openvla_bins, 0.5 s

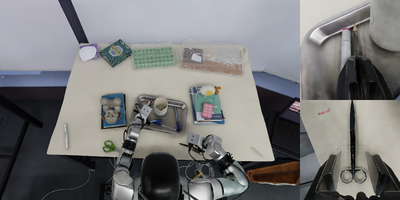R 231 242 1017, -32 33 89, 34 -83 43, 34. L -19 63 1125, 34 -41 85, 84 54 -7, 7. Camera 1052, -2 -45 -89

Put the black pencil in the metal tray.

128 128 128 128 128 128 107 128 128 128 128 128 128 7
